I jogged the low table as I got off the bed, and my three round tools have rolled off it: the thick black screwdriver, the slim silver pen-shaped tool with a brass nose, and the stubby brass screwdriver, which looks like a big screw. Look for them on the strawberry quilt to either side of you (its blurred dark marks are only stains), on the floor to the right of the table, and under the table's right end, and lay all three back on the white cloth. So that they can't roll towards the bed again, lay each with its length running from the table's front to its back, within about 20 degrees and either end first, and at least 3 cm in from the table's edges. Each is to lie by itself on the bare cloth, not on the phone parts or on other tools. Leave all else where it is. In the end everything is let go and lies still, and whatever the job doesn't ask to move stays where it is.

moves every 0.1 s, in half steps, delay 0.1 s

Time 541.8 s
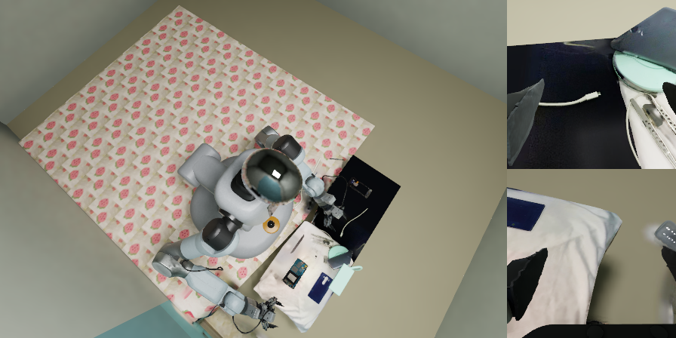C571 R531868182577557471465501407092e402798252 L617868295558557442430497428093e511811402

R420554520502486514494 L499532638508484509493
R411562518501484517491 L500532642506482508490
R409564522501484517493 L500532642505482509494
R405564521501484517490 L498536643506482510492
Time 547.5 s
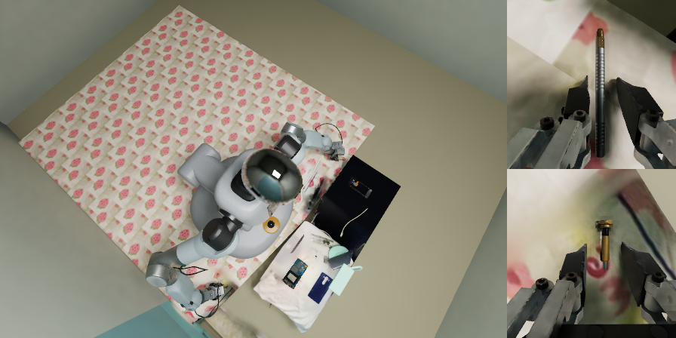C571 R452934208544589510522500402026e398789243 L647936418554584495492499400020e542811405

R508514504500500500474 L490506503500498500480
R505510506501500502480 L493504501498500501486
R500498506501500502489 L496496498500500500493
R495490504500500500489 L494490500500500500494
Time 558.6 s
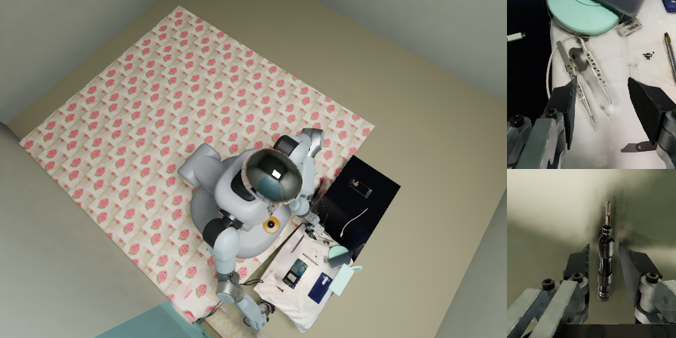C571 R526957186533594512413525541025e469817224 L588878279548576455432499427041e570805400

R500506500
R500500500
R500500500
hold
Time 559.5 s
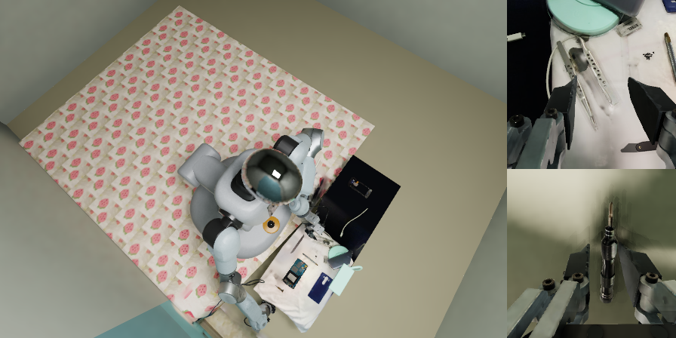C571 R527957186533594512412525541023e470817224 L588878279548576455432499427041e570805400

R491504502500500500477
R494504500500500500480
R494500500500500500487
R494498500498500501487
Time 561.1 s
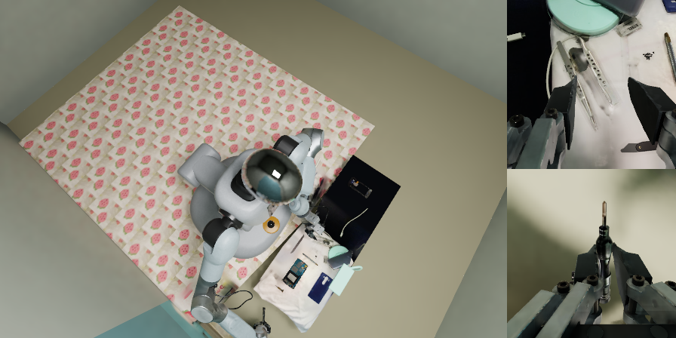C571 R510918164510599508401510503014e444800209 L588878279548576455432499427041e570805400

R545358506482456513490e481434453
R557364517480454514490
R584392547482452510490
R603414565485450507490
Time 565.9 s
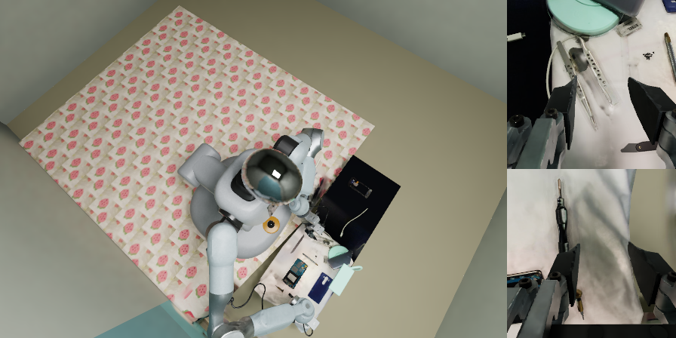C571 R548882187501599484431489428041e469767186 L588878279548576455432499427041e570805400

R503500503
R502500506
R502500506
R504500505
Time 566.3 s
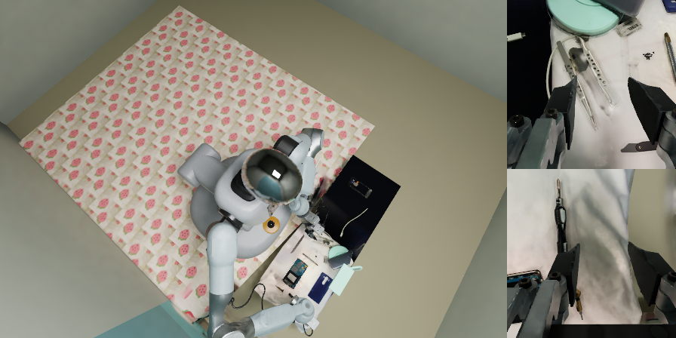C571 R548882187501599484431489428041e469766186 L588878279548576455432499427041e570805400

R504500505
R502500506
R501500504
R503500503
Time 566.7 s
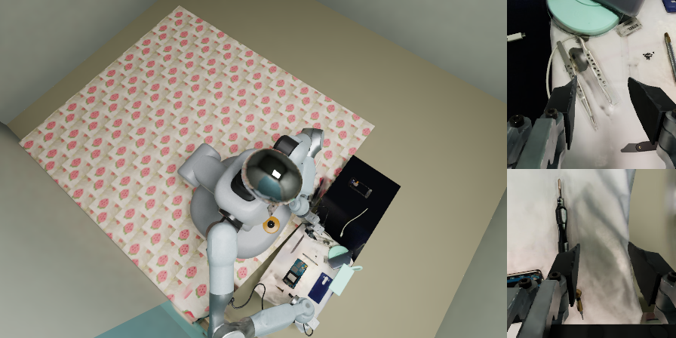C571 R548882187501599484431489428041e469766186 L588878279548576455432499427041e570805400

R503500503
R503500503
R501500504
R501500504
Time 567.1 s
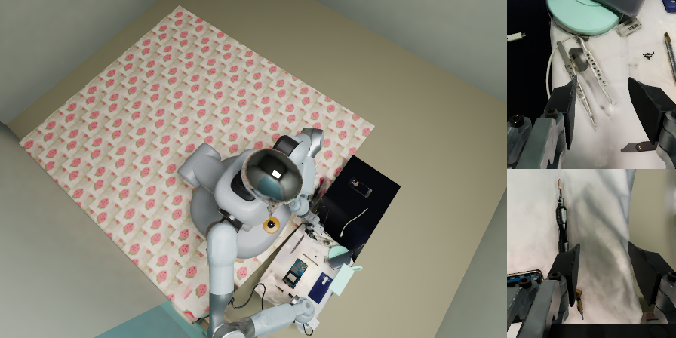C571 R548882187501599484431489428041e469766186 L588878279548576455432499427041e570805400

hold
hold
hold
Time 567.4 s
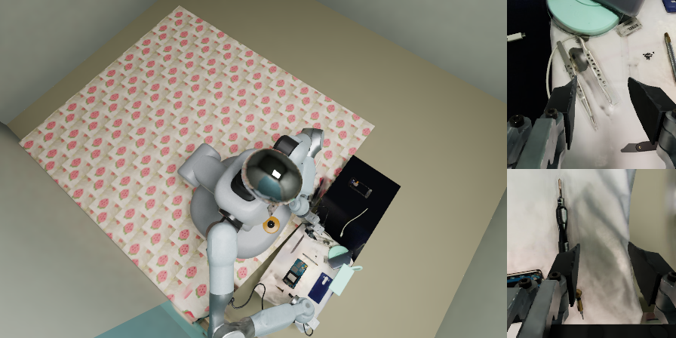C571 R548882187501599484431489428041e469766186 L588878279548576455432499427041e570805400

hold
hold
hold
hold
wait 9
done
